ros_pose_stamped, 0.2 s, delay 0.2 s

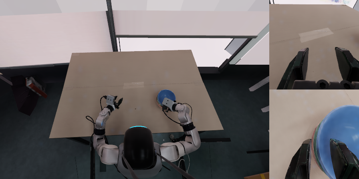R 314 -194 98, 49 48 -73, 84 -50 23, 24. L 368 118 117, 81 -51 -30, -47 -86 19, 40. Camera -31 33 975, 47 -3 -88, -4 -100 1
right_pose: {position: {x: 0.3144, y: -0.1943, z: 0.0981}, orientation: {x: -0.788, y: -0.495, z: -0.358, w: 0.079}}
right_gripper: {position: 0.0243}
left_pose: {position: {x: 0.3675, y: 0.1176, z: 0.1174}, orientation: {x: 0.792, y: -0.144, z: 0.550, w: 0.222}}
left_gripper: {position: 0.0403}

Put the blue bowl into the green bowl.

right_pose: {position: {x: 0.3109, y: -0.1969, z: 0.1090}, orientation: {x: -0.788, y: -0.495, z: -0.356, w: 0.081}}
right_gripper: {position: 0.0408}
left_pose: {position: {x: 0.3676, y: 0.1178, z: 0.1173}, orientation: {x: 0.793, y: -0.144, z: 0.549, w: 0.222}}
left_gripper: {position: 0.0412}
